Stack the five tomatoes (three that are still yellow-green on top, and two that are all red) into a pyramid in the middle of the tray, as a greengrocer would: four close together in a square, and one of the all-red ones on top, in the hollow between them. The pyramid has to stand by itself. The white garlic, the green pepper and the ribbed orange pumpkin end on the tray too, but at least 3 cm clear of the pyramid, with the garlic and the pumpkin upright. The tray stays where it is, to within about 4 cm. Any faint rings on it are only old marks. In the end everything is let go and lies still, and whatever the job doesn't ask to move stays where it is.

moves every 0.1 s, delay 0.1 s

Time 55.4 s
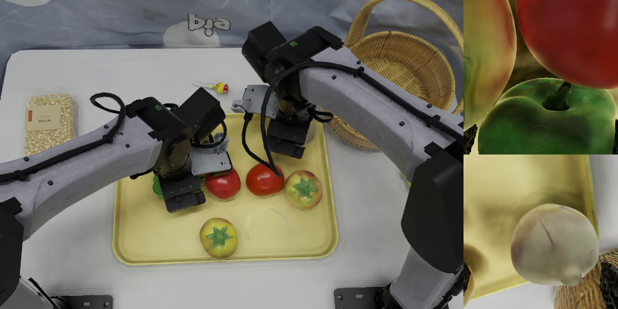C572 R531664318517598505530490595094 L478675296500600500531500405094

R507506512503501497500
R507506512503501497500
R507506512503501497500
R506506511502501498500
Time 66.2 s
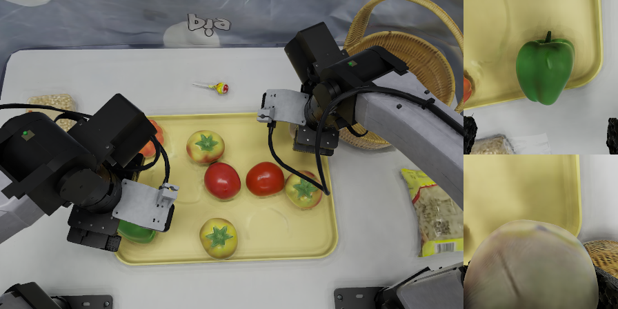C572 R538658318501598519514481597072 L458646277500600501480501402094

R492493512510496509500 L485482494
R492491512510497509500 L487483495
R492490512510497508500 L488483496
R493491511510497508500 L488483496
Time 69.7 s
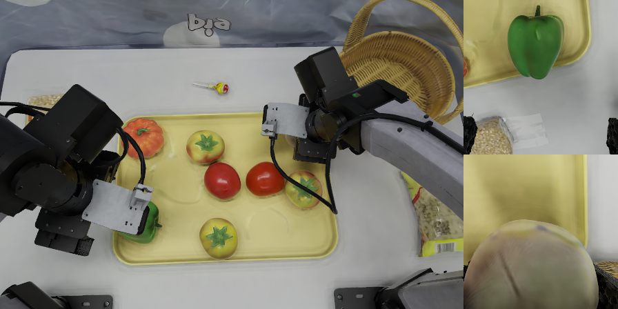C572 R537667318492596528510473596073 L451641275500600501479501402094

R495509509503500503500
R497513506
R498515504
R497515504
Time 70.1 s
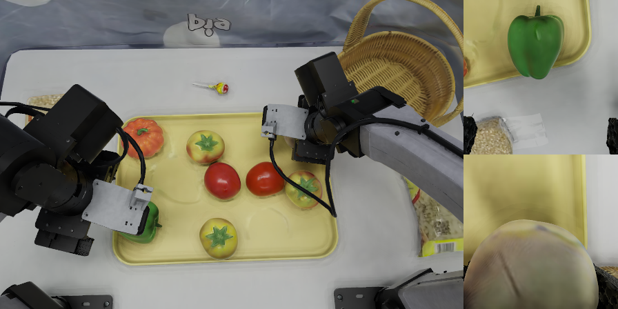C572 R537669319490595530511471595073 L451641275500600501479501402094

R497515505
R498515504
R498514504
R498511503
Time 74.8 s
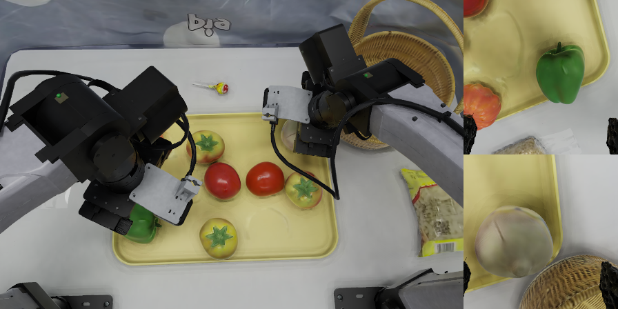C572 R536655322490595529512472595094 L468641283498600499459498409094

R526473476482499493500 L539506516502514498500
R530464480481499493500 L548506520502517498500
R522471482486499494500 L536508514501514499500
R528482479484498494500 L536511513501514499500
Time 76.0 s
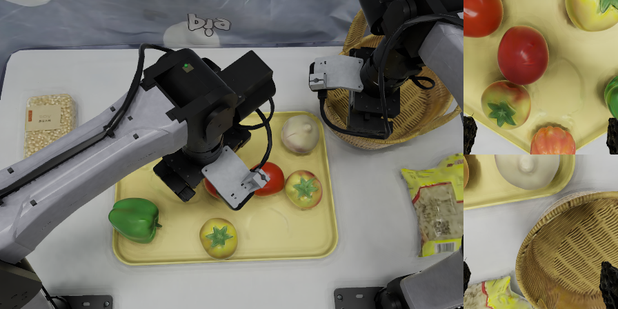C572 R554642320500600502511498599094 L492648294498600499432498427094

R501493489496498499500 L517518504501507498500
R501493489496499499500 L516517503501506499500
R501493489496499499500 L515518503501505499500
R501493490496499499500 L515519502501505499500
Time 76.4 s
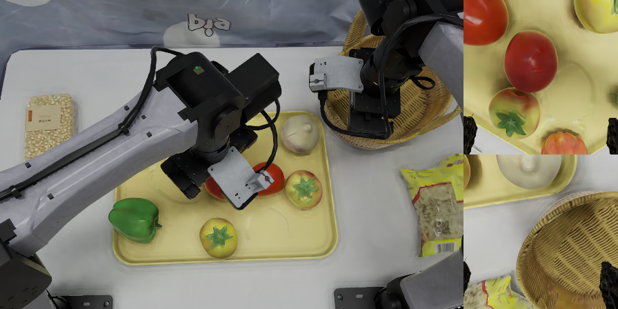C572 R554642319500600502510498599094 L494650295499600500428499430094

R501493490496499499500 L514518502501505499500
R501493490496499499500 L512516500500504500500
R501492489496499499500 L510515499500504500500
R501492489497499499500 L509514498500503501500
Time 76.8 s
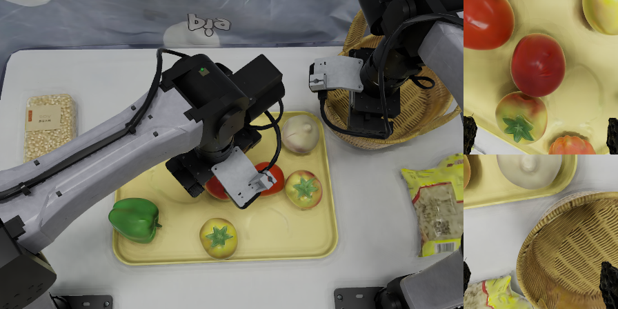C572 R554642319500600501510499599094 L495652296500600500427500432094

R501494490497499499500 L509513498
R501495490497499499500 L508513498
R501495491497499499500 L508513499
R501495491497499499500 L508513499
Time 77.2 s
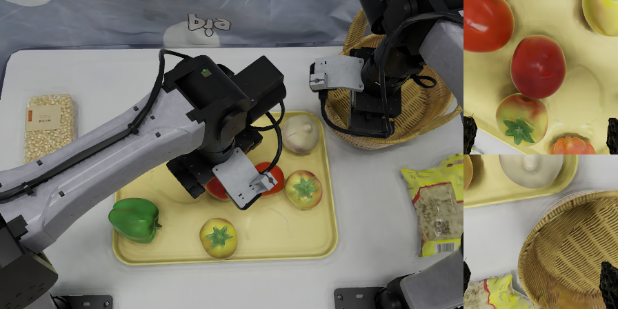C572 R554642319500600501510499599094 L496652296500600500427500432094

R501495491497499499500 L508513499
R501495491497499499500 L508512499
R501495492 L508512499
R501496493 L506511499
R500497494 L504508500
R500497494 L504508500
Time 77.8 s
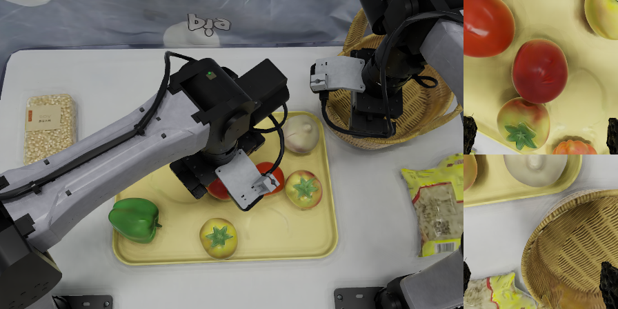C572 R555641318500600500510500599094 L497653296500600500426500433094

R500497495 L504508499
R501497495 L504508499
R500497495 L503508499
R500497495 L503508499
R500497495 L503508499
R500497495 L503508499
R500497495 L503508499
R501497496 L502508499
R501498497 L502508499
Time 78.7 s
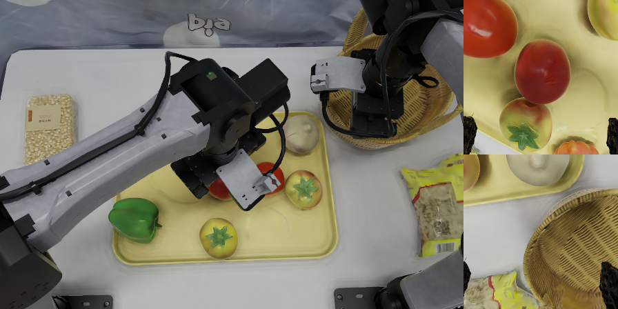C572 R555641318500600499510501599094 L497653296500600501426501433094

R501499498 L501508499
L501507499
L500506499
L500505498
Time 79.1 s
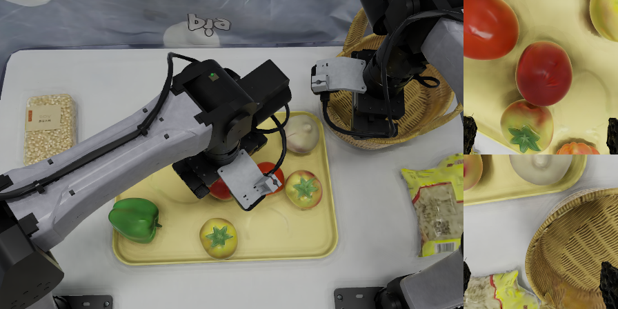C572 R555641317501600498510502599094 L498654296500600501426501433094

L500505498
L500520498499494501500
L500533497499487501500
L500537497499485501500
L503534500500486500500
L506528502502490498500
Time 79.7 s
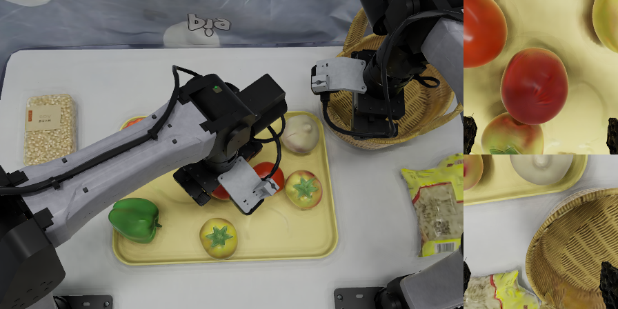C572 R555641317501600498510502599094 L496662295498600499431498428094

L505525502502492498500
L504522501501494499500
L504519501501495499500
L503517501501495500500
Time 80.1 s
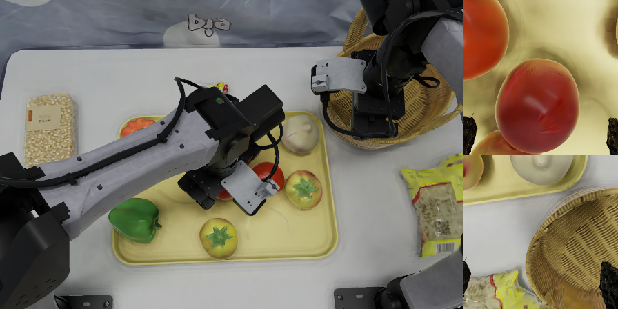C572 R555641317501600498510502599094 L498669295500600500436500423094

L501516500500496500500
L501515499500496500500
L500515499500496500500
L500514499500496501500
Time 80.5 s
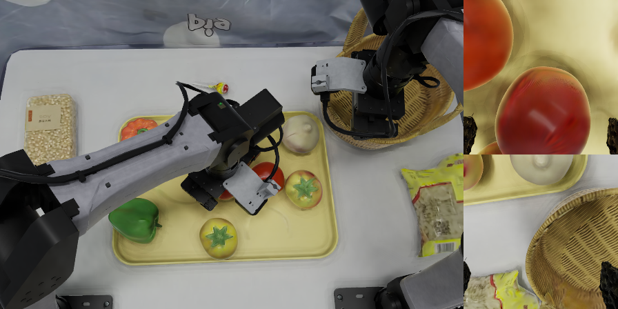C572 R555641317501600498510502599094 L498671296500600500437500422094

L500511499500497501500
L500509499
L499507498
L498506498
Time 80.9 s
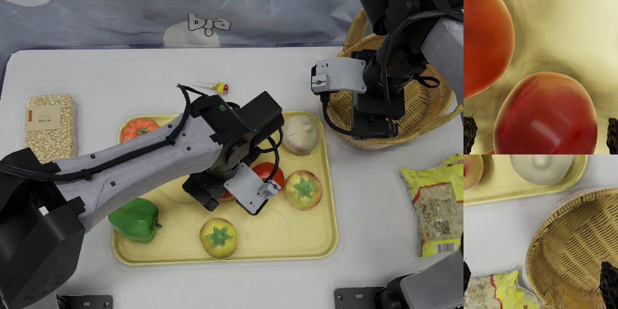C572 R555641317501600498510502599094 L498673296500600501438501421094

L498506497
L498506497
L498506497
L498506498
L498506497
L498505498
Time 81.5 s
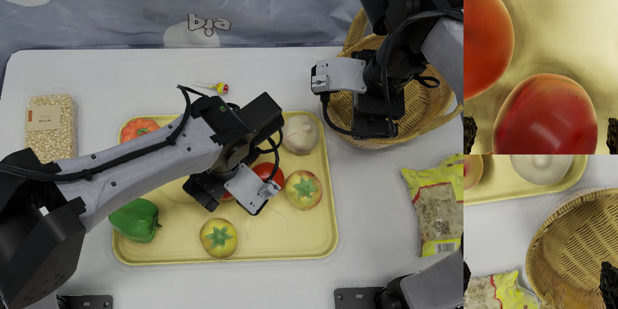C572 R555641317501600498510502599094 L498674296500600501438501421094

L499504499
L498504499
L498504499
L499504499
L499504499
L499503499
L499503499
L498503499
L499503499
L498503499
L499503499
L499503499
L499503499
L498503499
L498503499
L498503499500499501495
L499503500500499501495
L499503500500499501490
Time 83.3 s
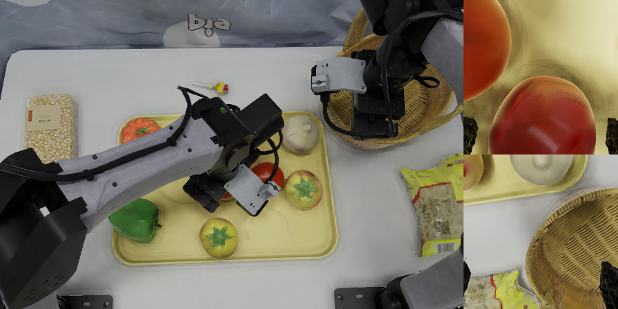C572 R555641317501600498510502599094 L498674295500600500439500421091

L499503500500499501490
L499502500500499500490
L499501500500500500490
L499501500500500500490
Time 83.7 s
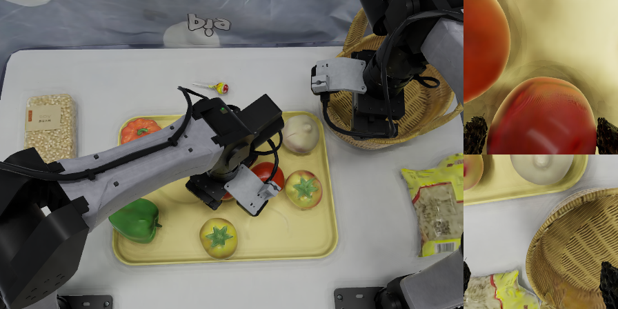C572 R555641317501600498510502599094 L498675295500600500439500420077

L499501500500500500490
L499500500500500500490
L499500500500500500490
L499500500500500500490
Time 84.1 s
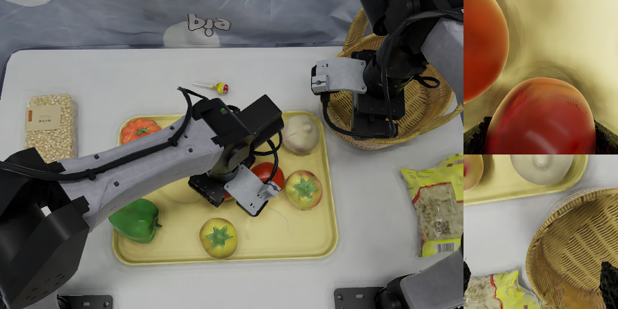C572 R555641317501600498510502599094 L498675295500600500439500420065

L499500500500500500495
L499500500500500500495
L499477500500500500495
L499455499500500500505
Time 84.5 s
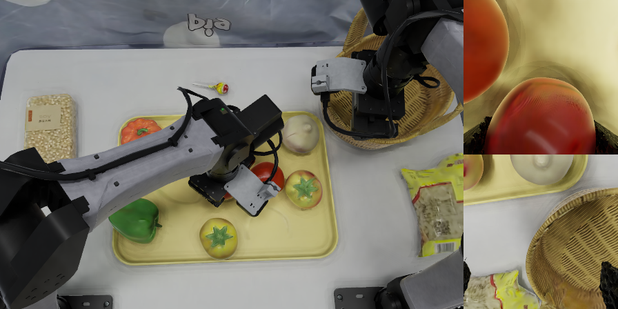C572 R555641317501600498510502599094 L498675295500600500439500420064

L498450499500492500500
L499451499501485500500
L494461495500478500500
L493465494500475500500
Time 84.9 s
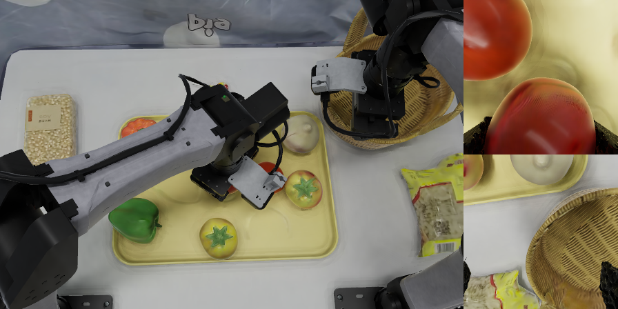C572 R555641317501600498510502599094 L499667296499600500445500416064

L494465495501473499500
L497463497502472498500
L498462497502471498500
L498463497502471498500
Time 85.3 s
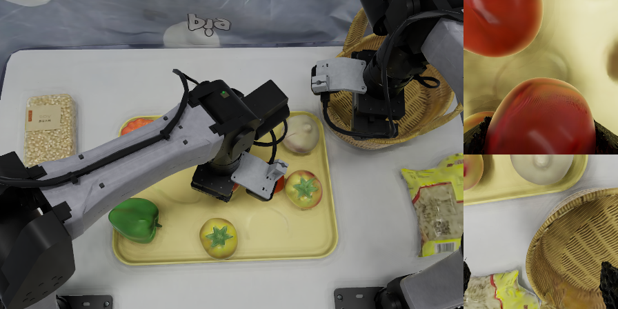C572 R555641317501600498510502599094 L498664295497600498471498404064

L497464496502471498500
L496464495502471498500
L495464495503471497500
L496463495503471497500
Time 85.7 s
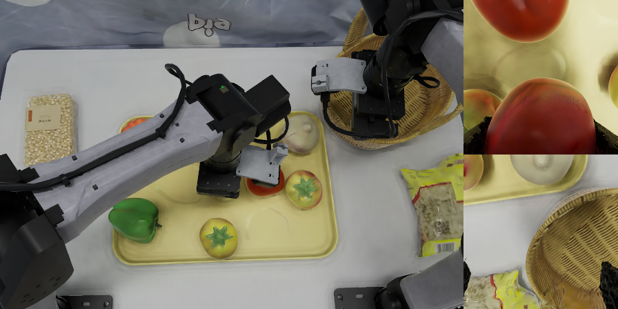C572 R555641317501600498510502599094 L497661295496600498495498400064

L495464494503471497500
L495465494503471497500
L494467493503470497500
L493468492503470497500
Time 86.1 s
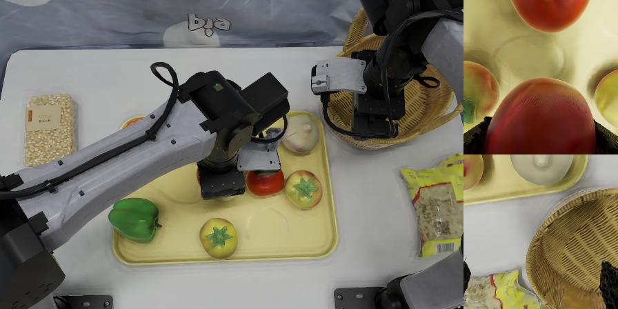C572 R555641317501600498510502599094 L496658294497600498522499402064

L492471491503471497500
L490475489502471498500
L488480488501471498500
L486485486500471499500
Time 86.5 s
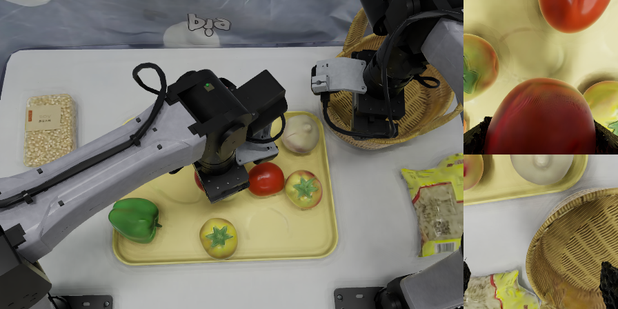C572 R555641317501600498510502599094 L495654292499600500550501414064

L486488487500471499500
L489489488501471498500
L491490490502470498500
L494491493503470497500
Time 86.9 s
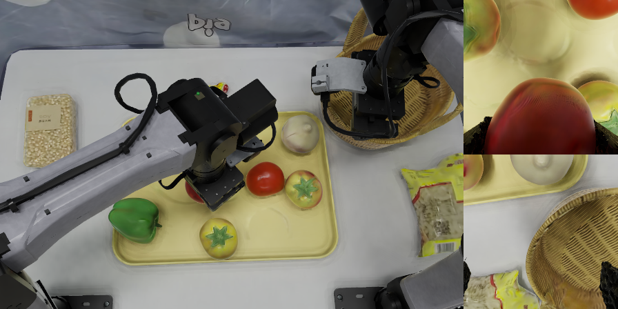C572 R555641317501600498510502599094 L491655289496600498569501428064

L498493496504471496500
L500494498504471495500
L502495499504471495500
L503495500504471494500
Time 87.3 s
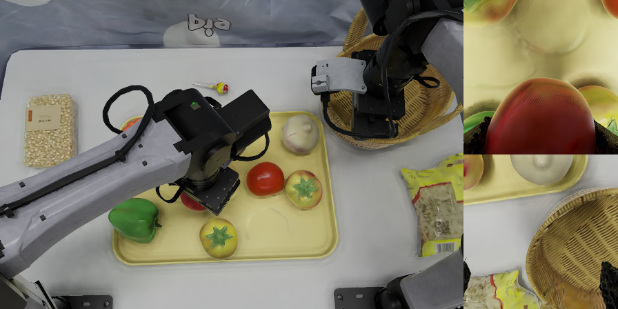C572 R555641317501600498510502599094 L488657286495600497586503450064

L504496500504476494500
L504495501504482494500
L505494502504486494500
L505494502504489494500
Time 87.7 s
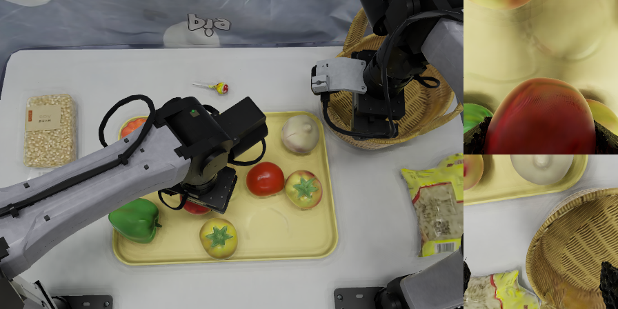C572 R555641317501600498510502599094 L488661286495600497595504469064

L505494502504490495500
L505494502504492495500
L505491502504494495500
L504490502504496495500
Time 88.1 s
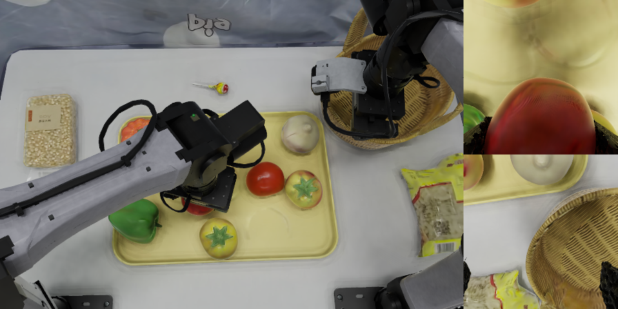C572 R555641317501600498510502599094 L488663286495600497598504478064

L504488501503498495500
L504487501503499495500
L504486501503499495500
L504486501503499495500
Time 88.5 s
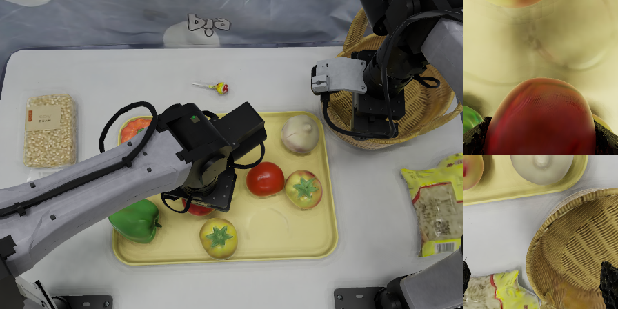C572 R555641317501600498510502599094 L488663286496600497598504480064

L503486501503499496500
L503486501503499496500
L503486501503499496500
L503486501503500496500
L503486501503500496500
L503486501503500496500
L503486501503500496500
L503486501503500496500
L503486501503500496500
L503487501503500496500
L502491501502500497500
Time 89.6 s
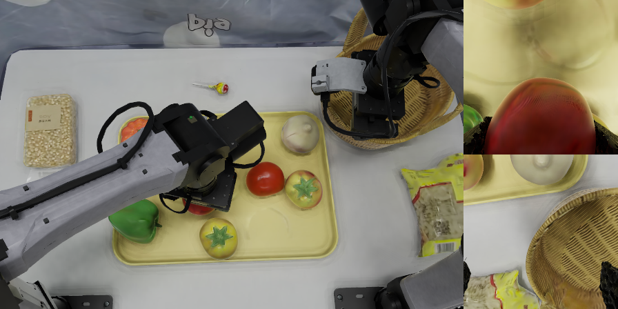C572 R555641317501600498510502599094 L488662286498600499598502480064

L502496501
hold
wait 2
L501509501
L502516501
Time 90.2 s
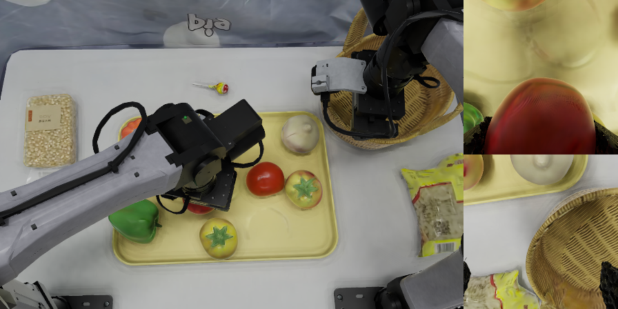C572 R555641317501600498510502599094 L489660286499600500598501480064

L501522501
L501518501
L502517502
L502517502
